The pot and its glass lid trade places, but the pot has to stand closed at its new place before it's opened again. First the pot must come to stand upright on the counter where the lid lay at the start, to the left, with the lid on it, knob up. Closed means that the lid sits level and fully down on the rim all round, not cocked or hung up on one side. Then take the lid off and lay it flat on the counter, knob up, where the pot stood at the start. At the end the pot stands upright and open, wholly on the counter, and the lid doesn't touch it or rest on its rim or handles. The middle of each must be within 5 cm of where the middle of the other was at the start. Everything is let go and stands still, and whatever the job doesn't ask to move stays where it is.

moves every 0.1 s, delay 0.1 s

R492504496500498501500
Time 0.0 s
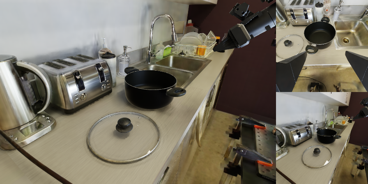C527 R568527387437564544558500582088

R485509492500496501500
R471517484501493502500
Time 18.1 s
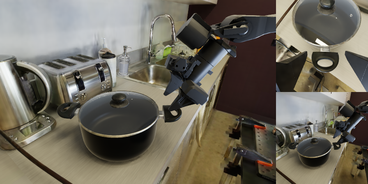C527 R520557349440580501501500600086

R453478499500505524500
R449487499500504522500
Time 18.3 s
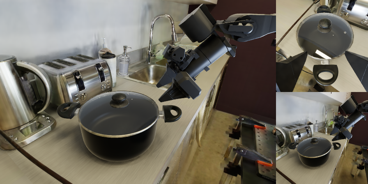C527 R512551349427568503505500600086

R458494499500503517500
R468496499500503512500
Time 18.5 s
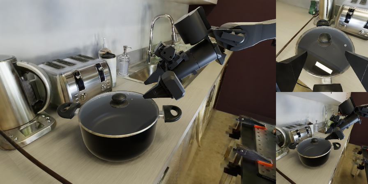C527 R502549349418557506507500600086

R484498500500502506500
R495500500
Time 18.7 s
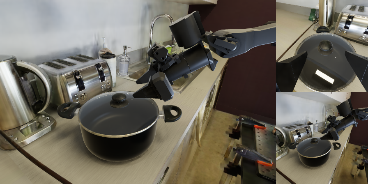C527 R496549349415552507509501600086

hold
hold
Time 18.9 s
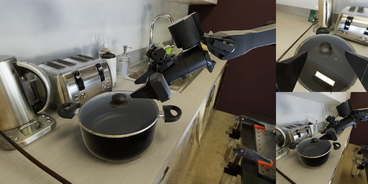C527 R496549349414551508510501600086

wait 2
R492505501
R484510502
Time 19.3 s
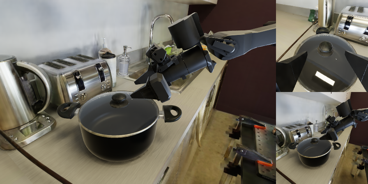C527 R495549349414551508510501600086

R477516502
R474517502
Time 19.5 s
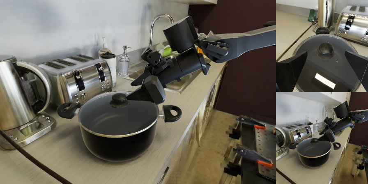C527 R492552350414551508510501600086

R476515502
R479513502
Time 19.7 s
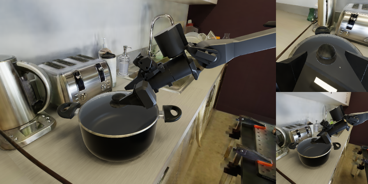C527 R487555350414551508510501600086

R488508502500500500460
R496502501500500500460
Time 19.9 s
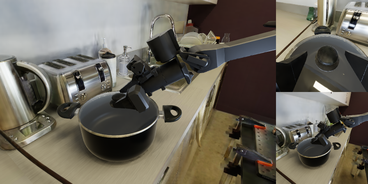C527 R484557351414551508510501600086

R500500500500500500460
R500499500500500500460
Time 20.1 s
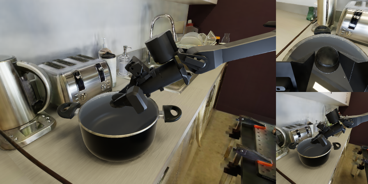C527 R483558351414551508510501600051

R500499500500500500460
R500499500500500500460
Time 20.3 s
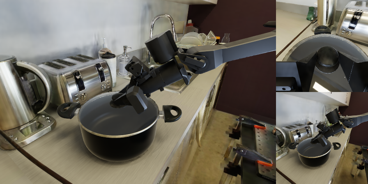C527 R483558351414551508510501600043

R500499500500500500460
R500500500
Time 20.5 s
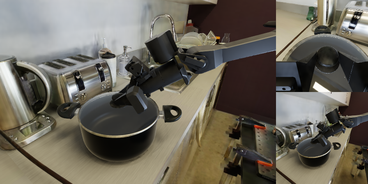C527 R483558351415551508510501600043

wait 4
R500493500
R500485500
R501473504500501501490
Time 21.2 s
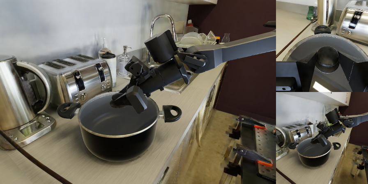C527 R483558351415553508510501600043

R502462508
R510469529501506502490
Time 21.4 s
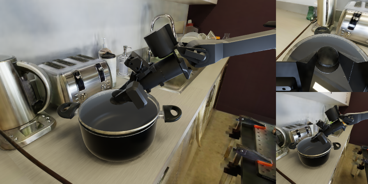C527 R483554351416553508510501599043

R518483546501509501490
R522495556500511500490
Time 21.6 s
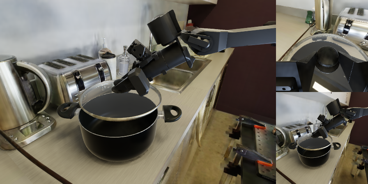C527 R485548357415552511514501599043

R522498558500512500490
R522496555500511501490
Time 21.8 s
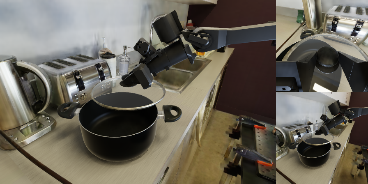C527 R490548369417553518522501598043

R522495555500511502490
R522495555500511502490
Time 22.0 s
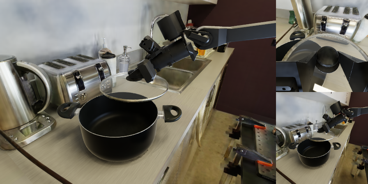C527 R494548377418553523528501596043

R522495556501511501490
R522495555501511501490
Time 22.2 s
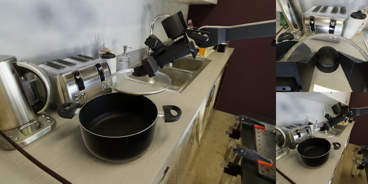C527 R500548392421552531537501593043

R522495556501511501490
R520506550500510501490
